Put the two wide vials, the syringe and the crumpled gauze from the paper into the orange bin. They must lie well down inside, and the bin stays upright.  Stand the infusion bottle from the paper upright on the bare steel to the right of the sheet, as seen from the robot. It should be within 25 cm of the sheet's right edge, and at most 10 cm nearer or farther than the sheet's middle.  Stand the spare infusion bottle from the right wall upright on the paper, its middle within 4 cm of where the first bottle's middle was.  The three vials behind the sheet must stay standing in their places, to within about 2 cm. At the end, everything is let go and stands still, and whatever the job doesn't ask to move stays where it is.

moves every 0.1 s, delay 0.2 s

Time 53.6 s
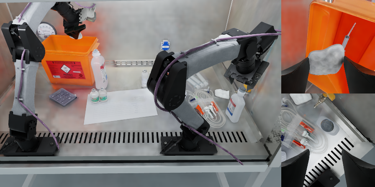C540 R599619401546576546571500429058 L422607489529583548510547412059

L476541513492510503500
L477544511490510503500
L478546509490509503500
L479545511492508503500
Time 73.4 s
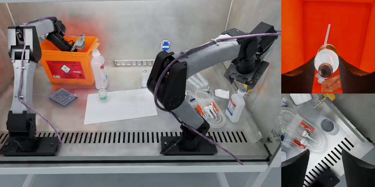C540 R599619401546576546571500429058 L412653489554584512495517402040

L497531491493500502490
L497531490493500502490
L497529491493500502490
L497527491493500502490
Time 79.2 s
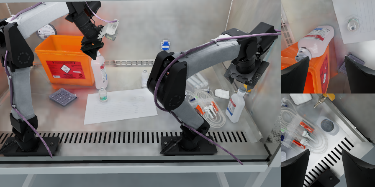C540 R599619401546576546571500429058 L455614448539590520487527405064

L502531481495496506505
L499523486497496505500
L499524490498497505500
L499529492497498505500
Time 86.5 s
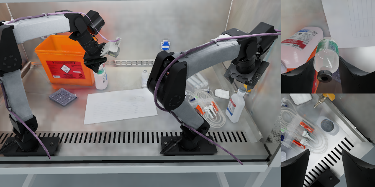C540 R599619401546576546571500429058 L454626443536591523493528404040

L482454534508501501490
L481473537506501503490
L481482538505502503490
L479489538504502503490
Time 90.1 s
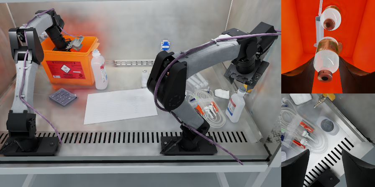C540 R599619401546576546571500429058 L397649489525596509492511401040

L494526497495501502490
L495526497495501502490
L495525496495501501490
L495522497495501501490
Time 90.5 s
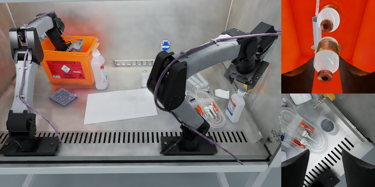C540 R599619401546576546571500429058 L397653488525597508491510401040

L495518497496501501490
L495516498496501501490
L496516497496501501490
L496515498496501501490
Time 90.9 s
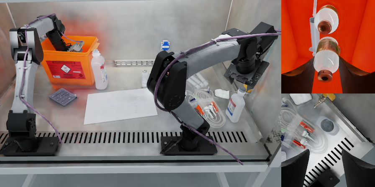C540 R599619401546576546571500429058 L396655488525597507491509401040

L496515498496501501490
L496514498496501501490
L497509499
hold
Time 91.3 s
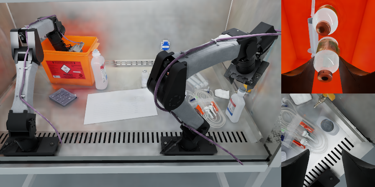C540 R599619401546576546571500429058 L396657488524597505491507401040

L500496501
L500496501
L501496502
L501497502
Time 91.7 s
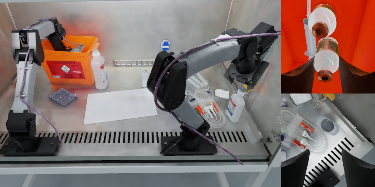C540 R599619401546576546571500429058 L395659487524597503490505401040

L500498501
hold
hold
hold
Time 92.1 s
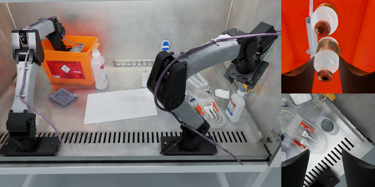C540 R599619401546576546571500429058 L395658488524597504490506401040

L501501499500500500516
L501501499500500500516
L500501498500500500514
L500501498
L501501498
hold
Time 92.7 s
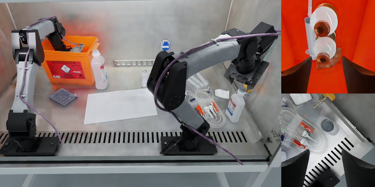C540 R599619401546576546571500429058 L395659488524597503490506401055

L500498500
L501485504503500500500
L502473508505500500500
L504459516511500499500
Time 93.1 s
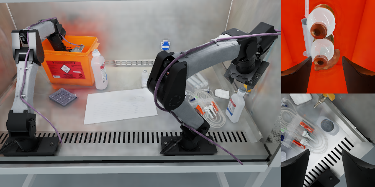C540 R599619401546576546571500429058 L395660487524597502490504401055

L505454520514500498500
L507454518514500497500
L508447516515500496500
L509444513516500495500
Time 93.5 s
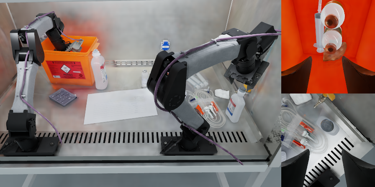C540 R599619401546576546571500429058 L395651491524597510490513401055

L508452509514501495500
L508450504513501494500
L507448502513501493500
R507512506 L506450498513502493500
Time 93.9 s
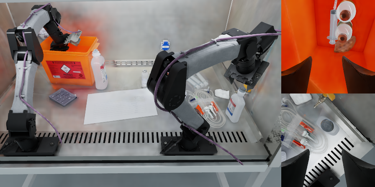C540 R599619401546576546571500429058 L396640494526594521490524404055

R513525512502501499500 L505452493511502493500
R514536514 L503457491509502494500
R510542513500501503500 L501462484506502493500
R510539514500501502500 L500464478504503493500
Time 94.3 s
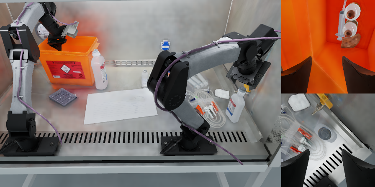C540 R603622403549572548571499429058 L397627494531590531491535407055

R507532510 L498462470503503492500
R504527507499501502500 L498461466503504491500
R502519505 L500468471503504492500
R500513502499501502494 L503479484503504494500
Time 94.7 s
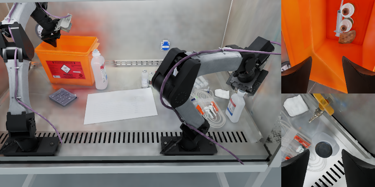C540 R607632408549571550571500429058 L395617487536588532492537408055

R499509501499501502494 L506490493502503496500
R499507500 L506497497500502497500
R498507500 L504497497500502497500
R498508500 L504496498501502498500
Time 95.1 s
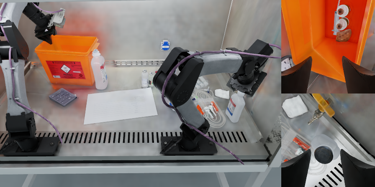C540 R608634408550571550571501429053 L395612482539586534492540409055

R498508500 L504495499501501498500
R499506500499500501460 L503496499
R499503500499500501460 L502496499
R500501500499500500465 L501496499
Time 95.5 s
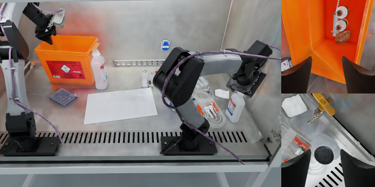C540 R608636408549572549570501429044 L395612482541585533491539408055

R500501500499500500473 L501496499
R500501500500500500473 L500497499
R500501500500500500473 L500497500
R499489500 L500497500
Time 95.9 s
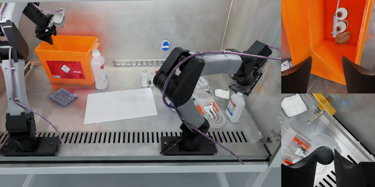C540 R608636408549572549570501429028 L396612482542585533491539408055

R498479500
R498471500
R502472503
R505466505504500495490
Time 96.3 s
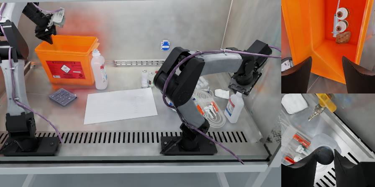C540 R606636407547575547570501429028 L396611481542585533491540409055

R504464506504500494490
R504463506504500494490
R504464506505500494490
R504466505505500494490
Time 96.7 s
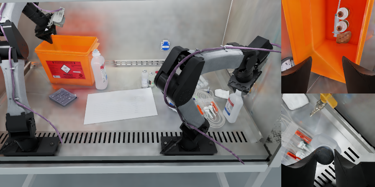C540 R605633407545577545570501428028 L396610481542584534491540409055

R504467505505500494490
R504467505505500494490
R503467505505500494490
R504469505505500494490
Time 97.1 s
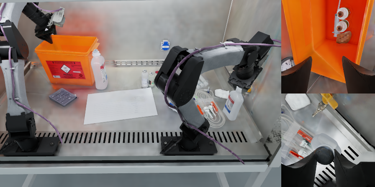C540 R604629407545577545570501428028 L396610481542584534491541409055

R504472505505500494490
R505474504505500494490
R504475504504499494490
R504476504504499494490
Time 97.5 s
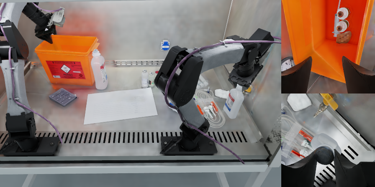C540 R604627407545577545570501428028 L396610481542584534492540409055

R505475504505499494490
R504479504504500494490
R502486502503500496490
R500492501502500498490
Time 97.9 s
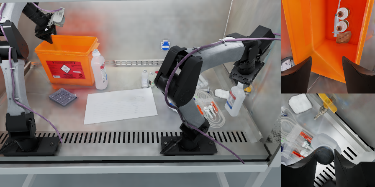C540 R605624408547575547570501428028 L396610481542584534492540409055

R501496501
R500498500
hold
hold
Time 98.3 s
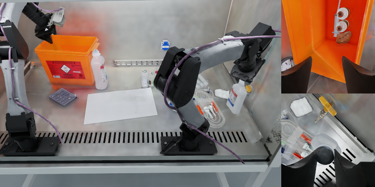C540 R605622408549573548570500428028 L396610481542584534492540409055

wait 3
R489498511501495499490
R478495521502491498490
R469494528502488497490
R478497519501493498490
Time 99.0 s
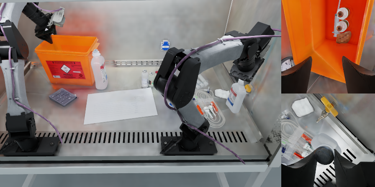C540 R603621410548572550572500431028 L396610481542584534492540409055

R479499517500494498490
R478500518500494498490
R472499523500491497490
R480500517500495498490
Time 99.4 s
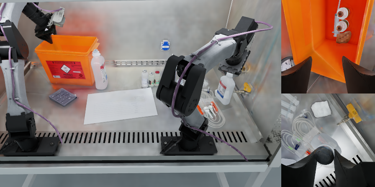C540 R593618419542569558581500442028 L396610481541585534492540409055

R480500515500495498490
R478499517500494497490
R471498522501492497490
R479498517501495498490
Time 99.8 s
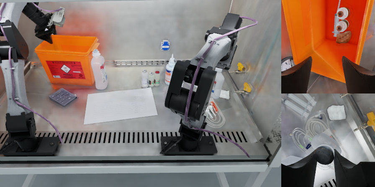C540 R584617427535568565588499453028 L396610481541585534492540409055

R480498516500495498490
R477498517500494497490
R470497522500491497490
R479499517500494497490
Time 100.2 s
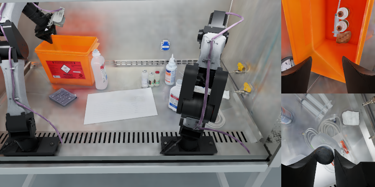C540 R573616433528566570593499464028 L396610481541585534492540409055

R479500516500495497490
R475500516500494497490
R468500519500491498490
R477500515499494498490
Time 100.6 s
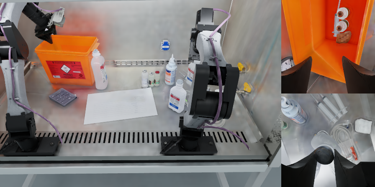C540 R563614439519564574597498476028 L396610481541585534492540409055

R476501512499494498490
R472501512499493497490
R464501512499491497490
R474502511499494498490
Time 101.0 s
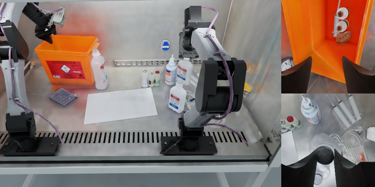C540 R552613444510564576599498489028 L396610481541585534492540409055

R474502508499495498490
R471503506499494498490
R463503506499492498490
R473504505499495498490
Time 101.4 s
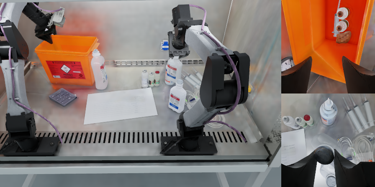C540 R540613446501564577600497501028 L396610481541585534492540409055

R473505504499495498490
R470505502499495498490
R463506501498493498490
R472506501498496498490
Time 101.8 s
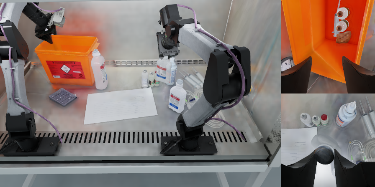C540 R528614447492565575599498513028 L396610481541585534492540409055

R472507500498497498490
R470507499498496497490
R463509497498494497490
R473509498498497497490
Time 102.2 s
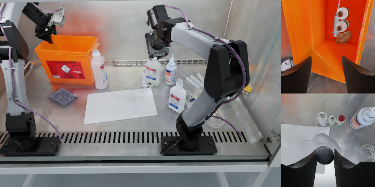C540 R515615446484567573597498523028 L396610481541585534492540409055

R473511497498497497490
R471510497499497498490
R464512495498496498490
R472511497498497498490
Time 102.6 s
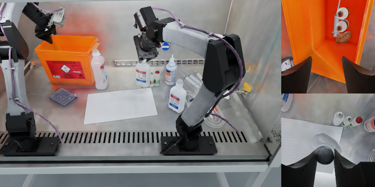C540 R504617443477569569595499532028 L396610481541585534492540409055

R473513497499498497490
R471515495499497497490
R466517493499496498490
R470521494498497498490
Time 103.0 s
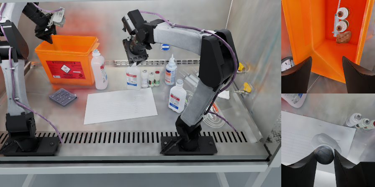C540 R492619440472570565592500540028 L396610481541585534492540409055

R476522496498499497490
R486518499499500497490
R492520500500501497490
R495521502501502497490
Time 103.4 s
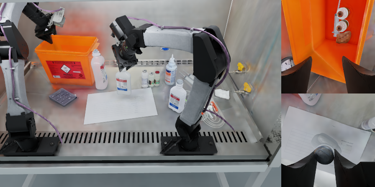C540 R482624437467572561589501546028 L396610481541585534492540409055

R498527500500502496490
R503535498498502493490
R507537498497502492490
R508534498497502492490
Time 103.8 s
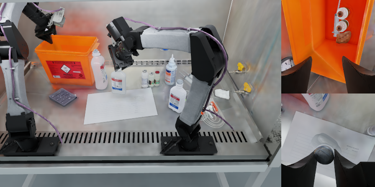C540 R477624438463569563588504547028 L396610481541585534492540409055

R508531499498502493490
R508530499498502494490
R508531498498502493490
R509530498498502493490
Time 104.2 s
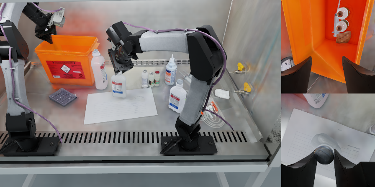C540 R477628438464569562588503547028 L396610481541585534492540409055

R508527498498502493490
R508524498498502493490
R508523498498502493490
R508522498498502494490
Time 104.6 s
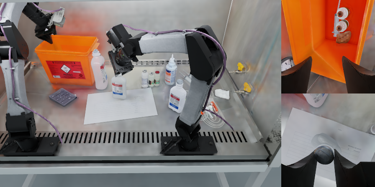C540 R477631438464570562588503547028 L396610481541585534492540409055

R508522498498502494490
R507519499499502494490
R505511500500502496490
R503503500
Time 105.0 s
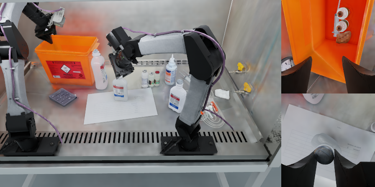C540 R478634438467572561588501547028 L396610481541585534492540409055

R503502501
R503502501
R503502501
R503502501
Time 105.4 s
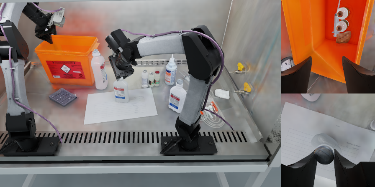C540 R478636437469572562589500546028 L396610481541585534492540409055

R502501500
R502501500
R502501500
R502501500
R502501500
R502501500
R502501500500500499531
R502501500500500499531
R501501500500499500526
R498499498
R496499497498498501500
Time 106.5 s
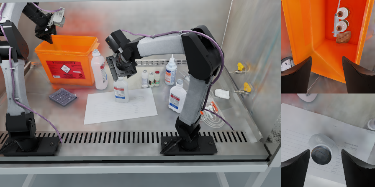C540 R480636438471572563590498544057 L396610481541585534492540409055

R495498497498498502500
R495498498499498502500
R500486490
R506475482
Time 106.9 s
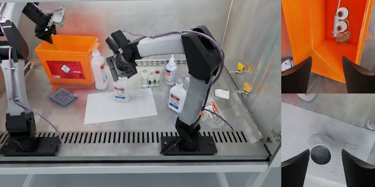C540 R480637438471572563589497545058 L396610481541585534492540409055

R509458477
R506442477503500506500
R504435481504502507500
R506436483504503507500
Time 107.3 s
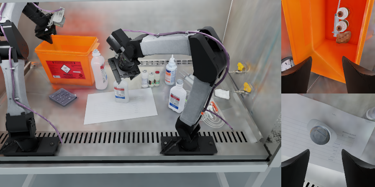C540 R484633431473576558588496547058 L396610481541585534492540409055

R502455492504503506500
R499472499504503505500
R499486502503503503500
R500491501502503502500
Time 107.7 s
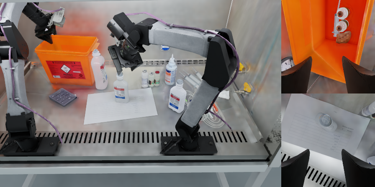C540 R485617425469574560588498548058 L396610481541585534492540409055

R499491502502502502500
R499491501502502502500
R499491501
R499493501
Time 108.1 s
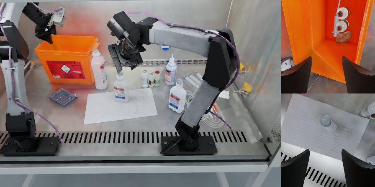C540 R485616425469573561588498547058 L396610481541585534492540409055

R500496501
R501498500
hold
hold
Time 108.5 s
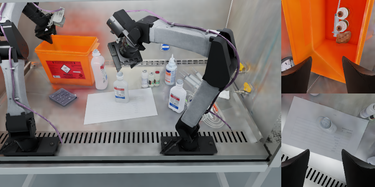C540 R485614425469572562589499545058 L396610481541585534492540409055

hold
hold
hold
hold
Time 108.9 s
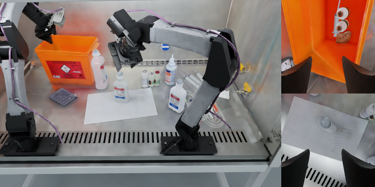C540 R485614425469572562589499545058 L396610481541585534492540409055

hold
hold
hold
hold
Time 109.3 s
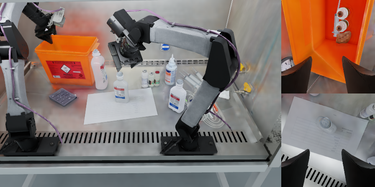C540 R485614425469572562589499545058 L396610481541585534492540409055

hold
hold
hold
hold
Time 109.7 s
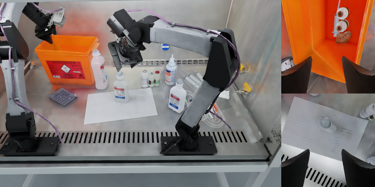C540 R485614425469572562589499545058 L396610481541585534492540409055

done
